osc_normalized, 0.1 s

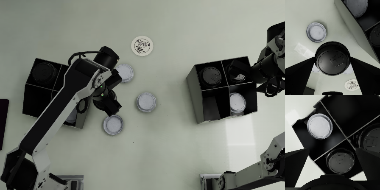R 346 -354 194, -1 0 -100, 47 88 0, 87. L 308 124 164, -1 1 -100, 76 64 -1, 81. Camera 151 -2 856, 23 -1 -97, -2 -100 1

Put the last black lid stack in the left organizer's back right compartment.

[-0.073, 0.008, 0.012, 0.008, -0.001, 0.040, -1.00, 0.073, 0.120, 0.043, -0.005, -0.003, -0.067, -0.62]
